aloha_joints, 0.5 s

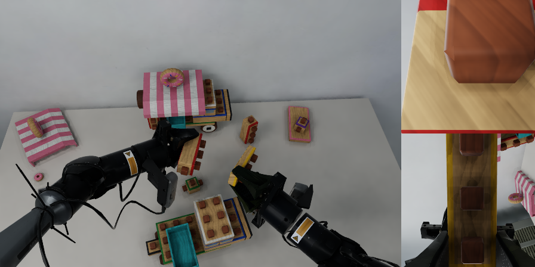R joints 42 61 -20 0 -32 104, 254 -72 255, 74 66 -9, -24 13 -96, 31. L joints -19 89 -53 74 -41 24, 350 20 247, 48 -84 -27, -25 17 -95, 31. Camera 14 15 800, 54 -3 -84, -5 -100 0
[-0.335, 1.550, -0.918, 1.289, -0.708, 0.419, 0.31, 0.731, 1.065, -0.356, 0.002, -0.553, 1.820, 0.31]

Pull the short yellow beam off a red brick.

[-0.324, 1.548, -0.920, 1.284, -0.703, 0.417, 0.00, 0.731, 1.064, -0.348, 0.011, -0.547, 1.815, 0.00]
